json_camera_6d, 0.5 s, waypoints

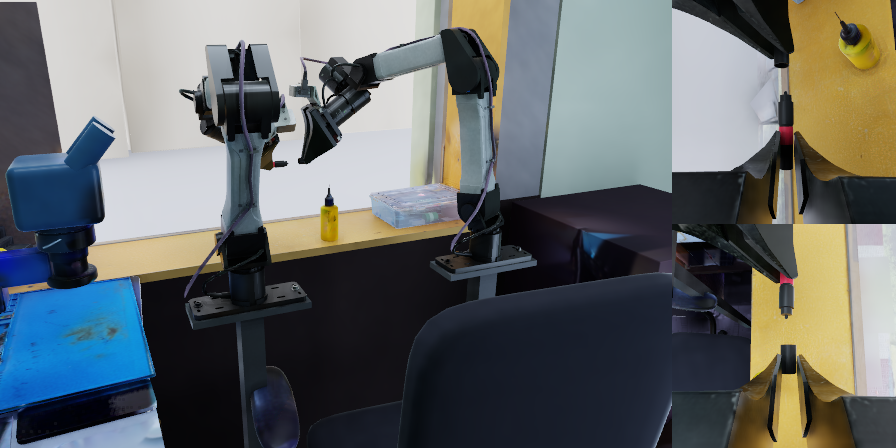R -68 -155 1334, -77 63 -12, -37 -28 89, 14. L -148 -137 1295, 64 23 73, 26 83 -49, 12. Camera 474, -1 -95 -32
{"right": {"position": [-0.068, -0.155, 1.334], "rotation": [-0.529, -0.724, -0.443, -0.367, -0.276, 0.888], "gripper": 0.014}, "left": {"position": [-0.148, -0.137, 1.295], "rotation": [0.722, -0.504, -0.474, 0.261, 0.832, -0.489], "gripper": 0.012}}

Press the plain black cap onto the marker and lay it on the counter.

{"right": {"position": [-0.067, -0.153, 1.334], "rotation": [-0.537, -0.721, -0.438, -0.362, -0.272, 0.891], "gripper": 0.000}, "left": {"position": [-0.134, -0.141, 1.302], "rotation": [0.729, -0.499, -0.468, 0.260, 0.835, -0.484], "gripper": 0.000}}
